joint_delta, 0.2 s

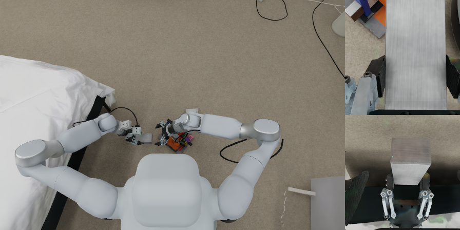R joints 15 53 -76 102 -124 22 23, 344 95 287, -9 69 -72, -99 -3 10, 100. L joints -21 -25 85 -103 -38 14 42, 337 174 239, -8 -52 -85, -99 -4 11, 56. Camera 43 -14 1495, 34 0 -94, 1 -100 0

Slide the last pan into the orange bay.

R495513498488498496500473 L500500500500500500500487
